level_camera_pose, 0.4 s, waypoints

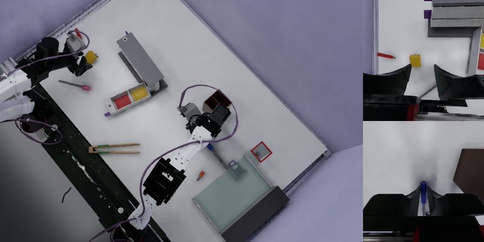R 78 1334 256, -20 95 23, 78 1 63, 18. L -389 1268 560, 67 56 49, 59 1 -81, 64. Camera 1356, 0 97 23, 100 0 0
R520833314480595523578501563018 L403817390567556549559501419064

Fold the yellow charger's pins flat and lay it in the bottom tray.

R510833326480595524578501562000 L401819397569552551559500420064
